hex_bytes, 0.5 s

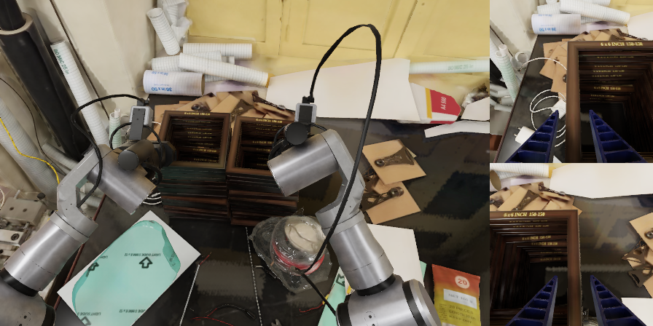R 131 698 534, 8 71 70, 99 0 -11, 41. L -209 717 565, 5 61 79, 100 0 -6, 39. Camera 957, 0 81 58, 100 0 0

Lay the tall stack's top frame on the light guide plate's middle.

72C7FB91B800800800A5B8008008008008008009DF
